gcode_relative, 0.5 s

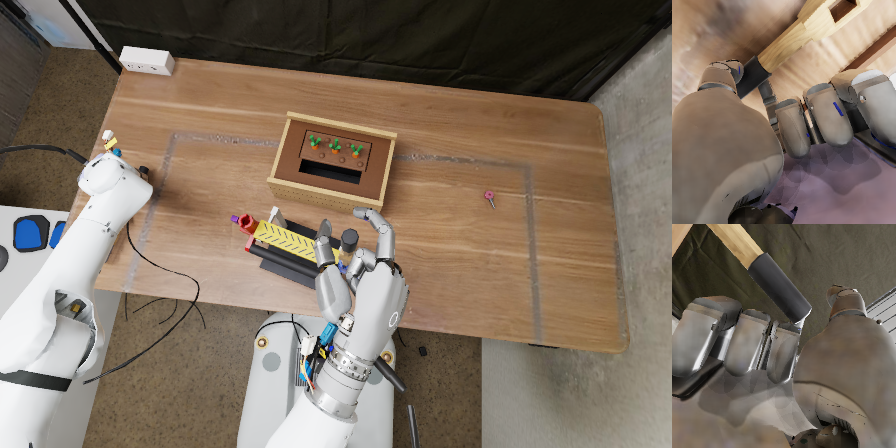R 460 -45 452, 86 44 -25, -45 89 0, 32, tips -64 -139 231, -60 -180 231, -30 -142 132, -10 -145 128, 10 -152 121. L 645 505 30, -5 -21 -98, 9 97 -21, 20, tips -53 158 213, -54 189 216, -24 158 120, -4 160 116, 15 166 107. Camera 337 -46 882, 26 2 -96, 8 -100 0

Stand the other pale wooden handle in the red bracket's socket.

T1 G91 G1 X1.0 Y-1.8 Z2.1 A0.1 B-0.3 C-0.1 S34.6
T2 G91 G1 X2.4 Y-1.5 Z16.2 A-0.1 B-0.3 C-0.1 S0.0
